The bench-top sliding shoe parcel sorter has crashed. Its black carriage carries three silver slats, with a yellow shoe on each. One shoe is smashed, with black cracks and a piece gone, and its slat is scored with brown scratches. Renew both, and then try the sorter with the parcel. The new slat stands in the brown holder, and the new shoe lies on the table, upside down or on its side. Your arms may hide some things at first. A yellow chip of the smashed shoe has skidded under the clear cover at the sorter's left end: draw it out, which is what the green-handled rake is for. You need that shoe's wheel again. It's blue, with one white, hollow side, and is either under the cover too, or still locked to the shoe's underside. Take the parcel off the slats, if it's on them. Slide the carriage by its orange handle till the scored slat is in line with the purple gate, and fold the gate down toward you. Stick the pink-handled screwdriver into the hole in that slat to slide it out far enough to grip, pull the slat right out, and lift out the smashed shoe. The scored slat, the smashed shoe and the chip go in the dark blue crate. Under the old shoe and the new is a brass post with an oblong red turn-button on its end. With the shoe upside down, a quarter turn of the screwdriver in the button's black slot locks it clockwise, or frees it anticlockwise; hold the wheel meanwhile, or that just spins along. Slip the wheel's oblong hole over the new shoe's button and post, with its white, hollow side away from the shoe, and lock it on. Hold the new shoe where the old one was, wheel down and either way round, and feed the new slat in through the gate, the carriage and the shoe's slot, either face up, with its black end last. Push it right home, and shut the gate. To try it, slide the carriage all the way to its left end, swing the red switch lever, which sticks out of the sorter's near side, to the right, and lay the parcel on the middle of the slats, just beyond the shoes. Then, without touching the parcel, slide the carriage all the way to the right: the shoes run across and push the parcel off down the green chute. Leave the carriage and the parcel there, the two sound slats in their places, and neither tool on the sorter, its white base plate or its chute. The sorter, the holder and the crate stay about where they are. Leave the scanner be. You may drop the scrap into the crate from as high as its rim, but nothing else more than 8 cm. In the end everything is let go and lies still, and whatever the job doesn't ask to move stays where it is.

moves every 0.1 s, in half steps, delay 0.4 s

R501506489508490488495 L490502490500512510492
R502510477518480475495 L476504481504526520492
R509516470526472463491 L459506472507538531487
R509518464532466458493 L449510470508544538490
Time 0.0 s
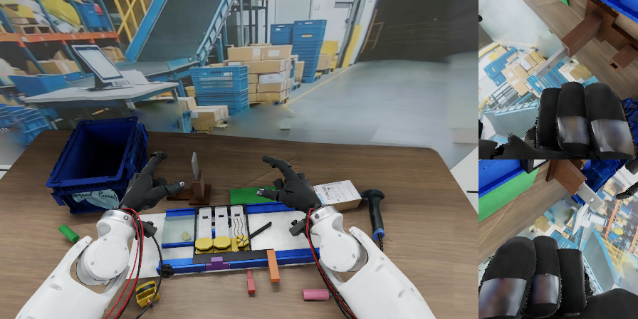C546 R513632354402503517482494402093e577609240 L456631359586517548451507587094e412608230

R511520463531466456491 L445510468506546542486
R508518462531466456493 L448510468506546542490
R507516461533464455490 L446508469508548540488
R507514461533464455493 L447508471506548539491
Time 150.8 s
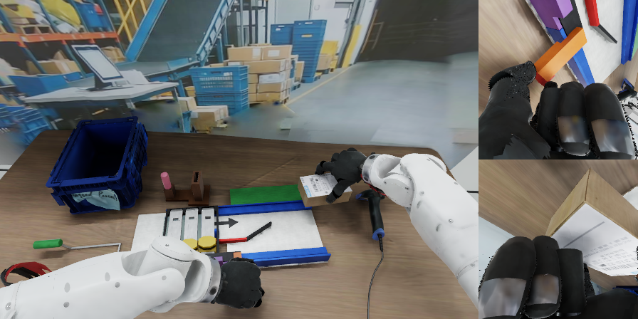C546 R560646364469595491513495401067e590596256 L501661305497597523599500512026e400590263

R480482498e507496499 L516520513503490500496
R491488502 L528508515501478502500
R498488504 L537500516500476500500
R498488504 L541498518502478499500
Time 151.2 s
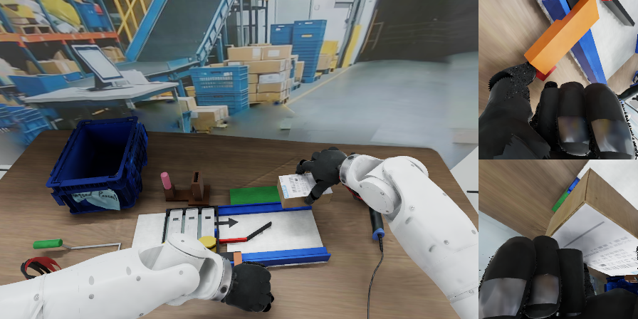C546 R547639359467594494510497401067e590599251 L505666305499598520600500506026e405593265

R497490505 L539498519502476499494
R499490506 L538500518502476499494
R499492506 L538500521500476500500
R500492503 L539502522499474498500
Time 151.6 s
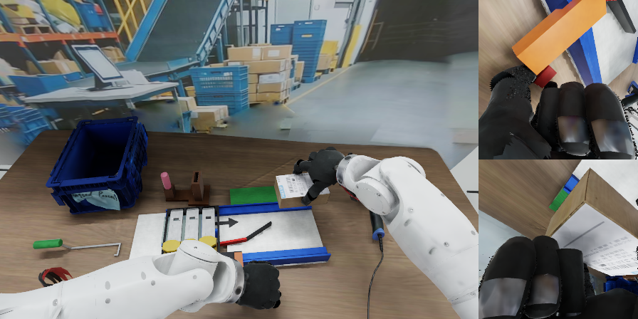C546 R546639358468594494510498401067e590599251 L511667307495598520598501521025e411597264

R500496503 L534500519500478497500
L524500514500482500500
L514500507500490500500
L509500505
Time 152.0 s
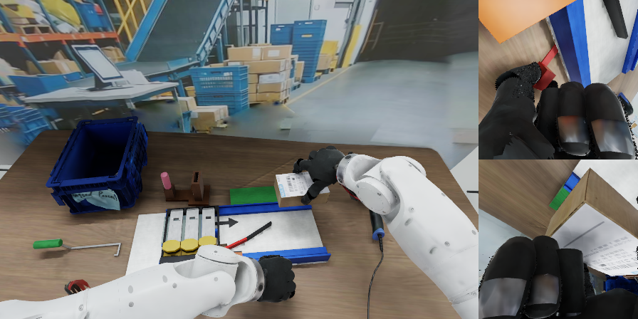C546 R546638359467594495510498401067e590599251 L519668312492598519592500540019e419601263

L505498503
L504498502
L504498502
L504498502
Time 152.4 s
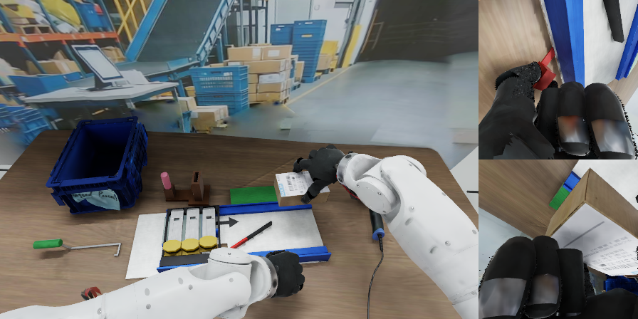C546 R546638359467594495510499401067e590599251 L521668313490598519589500545019e422603263

L504498502
L504498502
L504498502
L504498502
L504498502
L504498502
L504498502
L504496505
L501494507
L500492510500500500512
L499492511500500500512
L501458504500500500508
L501428494
R466504494 L482416497502500496500
R431508489 L458424496501502494500
R390516480498500501490 L413446499501502492500
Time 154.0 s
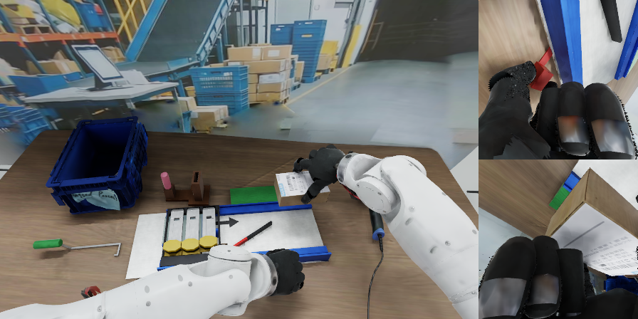C546 R546638359467594495510499401067e589599251 L521663312490598517590501545028e420602263

R372522474 L382462502501504489500
R359522471498500501490 L359476499497504490506
R362522471 L357476499497504490506
R362520471498500501490 L355476500497504490500
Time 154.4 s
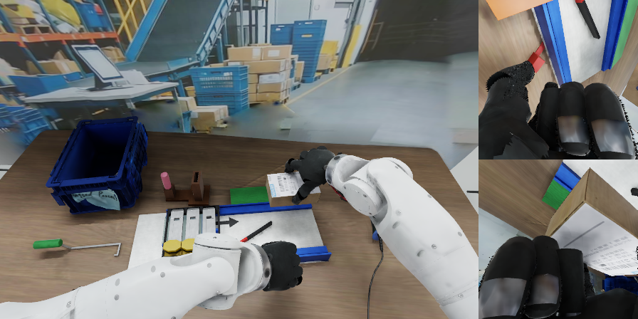C546 R535639358467594496508499400067e584602252 L514650311496598518591496542029e410597260

R365520474 L354476499497504490500
R363520473498500501490 L355476500498504491500e426408439
R365520474 L355478500497504490500e442408442
R379520476497500500490 L352480500495502491500
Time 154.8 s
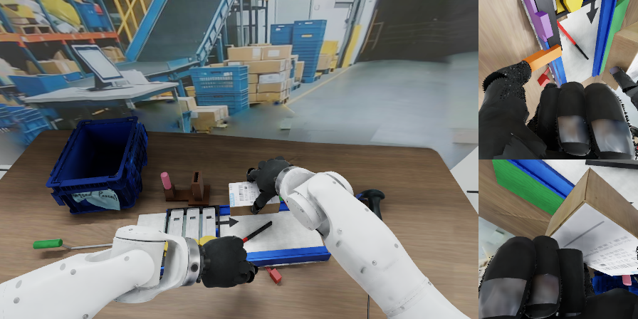C546 R508643353467594497506499400067e571607254 L487644309507599515592488538034e388583251

R396518477 L349480503496502493500
R429512483 L368480503499502493500
R454508489500500500490 L382484504498500494500
R482506497 L417490504
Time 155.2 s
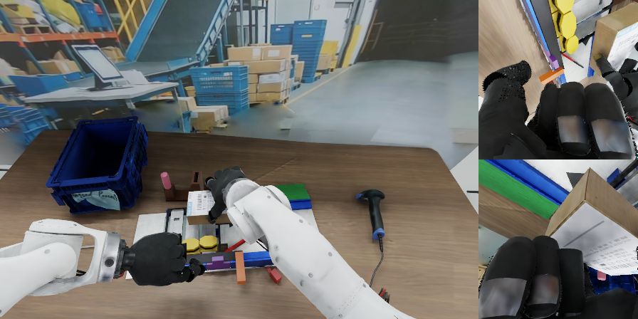C546 R481647349466594497505499400067e556609257 L460638307518598511592479534034e374566241

R492504496 L443496506500500500500
L474498503
L487502506
L495502504
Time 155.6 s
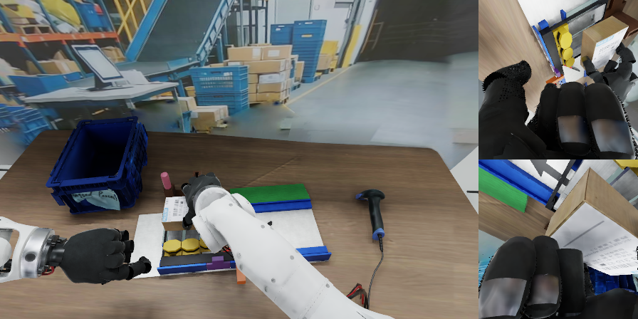C546 R471649347467594497505498400067e548609258 L437634307524597508591474531034e370554236

L497500503
L497500503
L498500504
hold
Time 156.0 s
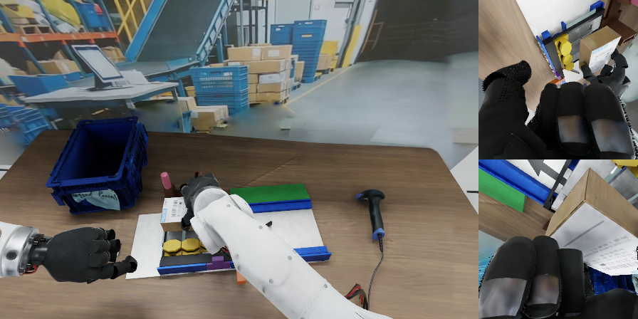C546 R471649347467594497505498400067e547609258 L434634307524597508591474531034e370553235

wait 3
R502518499497500500490
R503538497496498501490
R505540496
R507534496
R504524499
R503518497
R504512499497500500509
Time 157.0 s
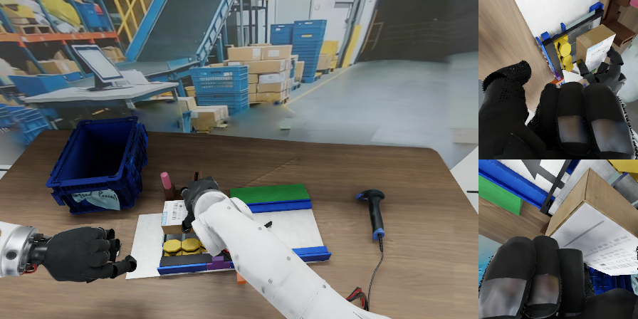C546 R471654347466594495506497400067e547609258 L434634307524597509591474531034e370553235

R510510500
R511506501498500501514
R515508503498500501511
R516508500498500501515
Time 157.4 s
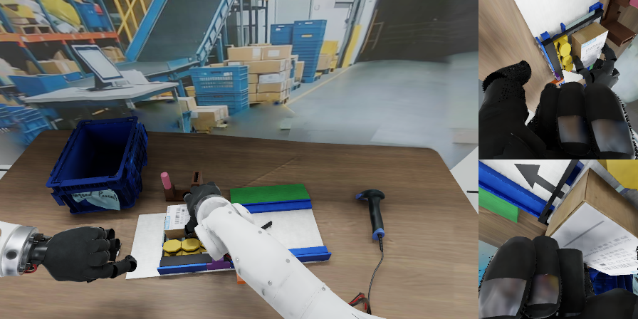C546 R472657347467594495506497400067e547609258 L434634307524597509591474531034e370553235

R516508500499500498512
R507474496499500498507
R504438499
R505430496504494499500
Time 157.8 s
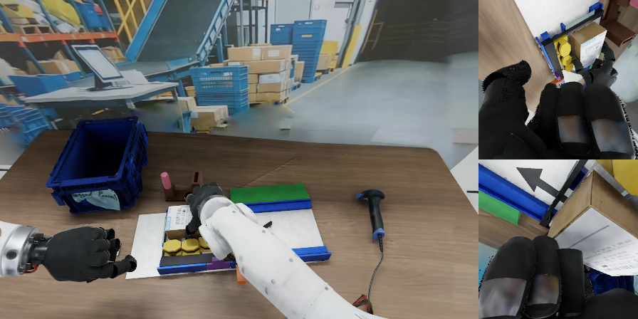C546 R474658347466594495507497400082e548609258 L434634307524597509591474531034e370553235

R512442493506486498500
R525468474510466487489
R532482458516450482489
R540494448516444479483
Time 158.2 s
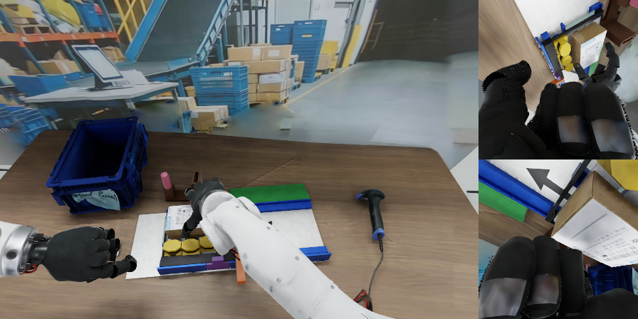C546 R475649346467594494508496400087e552609258 L434634307524597509591474531034e370553235

R541498446518440478489
R541502446519438476485
R542504447519440476489
R542508447518440478492
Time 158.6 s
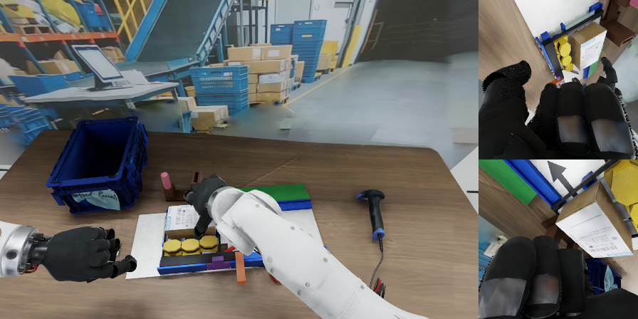C546 R480645339480598494539503408069e564607258 L434634307524597509591474531034e370553235

R542512447518440478500
R542518447518440475493
R541520446518440475495
R537522451516444479495
